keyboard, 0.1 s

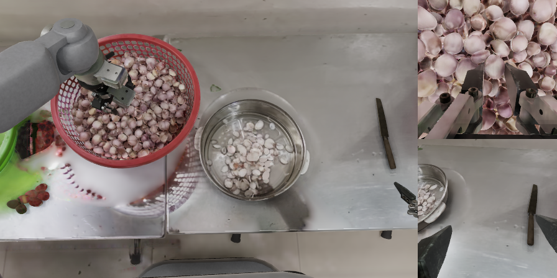R 453 829 191, -33 59 74, 92 3 39, 88. L -238 937 395, 9 99 -4, -40 0 -92, 21. Camera 1040, 0 95 32, 100 0 0

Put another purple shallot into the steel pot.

L> r3 s1 x8
